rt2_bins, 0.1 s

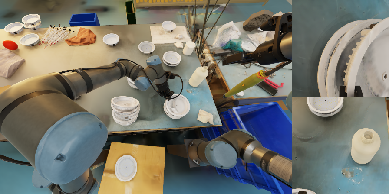R 372 -436 426, 48 3 -87, 3 -100 -2, 87. L 354 -218 97, -35 -42 -84, -57 -61 55, 10. Camera 67 -12 766, 42 -7 -91, -7 -100 4

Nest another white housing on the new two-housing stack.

0 128 128 128 128 128 128 2 128 128 129 128 128 128 255
